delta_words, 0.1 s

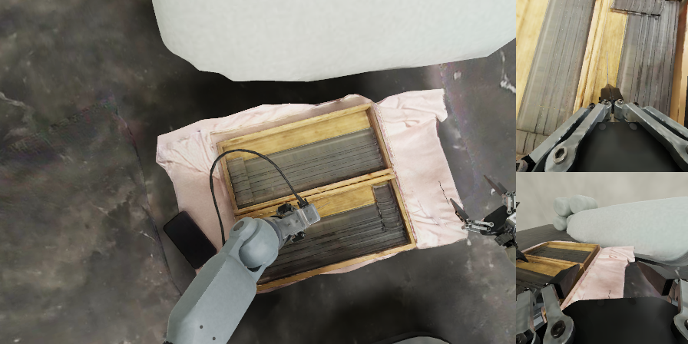R 510 1053 103, -53 25 81, 83 1 55, 101. L 132 1140 40, 45 86 22, 44 0 -90, 1. Camera 1188, 1 99 13, 100 -1 0

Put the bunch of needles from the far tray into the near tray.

L left 3 down 13 away 1 cw 1 tipleft 1 close 1
